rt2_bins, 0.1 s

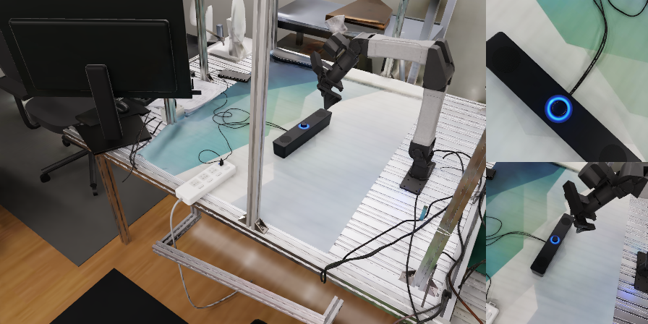R 379 3 172, 47 22 -86, 58 -81 11, 74. Camera -107 1193 914, 45 -63 -64, -81 -58 0

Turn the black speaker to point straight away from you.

0 132 128 124 125 132 141 0
